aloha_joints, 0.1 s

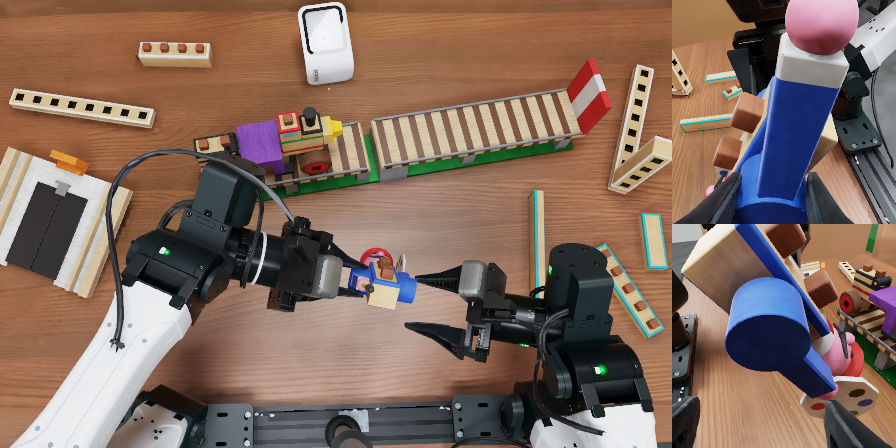R joints 5 31 24 -34 -68 -33, 141 -78 227, 23 94 -24, 96 -26 -9, 55. L joints -25 67 52 -40 63 57, 164 2 269, -16 -92 -35, -97 20 -10, 29. Camera 22 33 910, 31 -2 -95, -3 -100 1
[-0.428, 1.164, 0.914, -0.706, 1.106, 0.996, 0.28, 0.095, 0.550, 0.427, -0.594, -1.179, -0.576, 0.54]

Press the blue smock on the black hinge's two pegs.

[-0.439, 1.132, 0.952, -0.697, 0.934, 0.963, 0.00, -0.092, 0.730, 0.578, -1.086, -1.343, -1.151, 0.54]
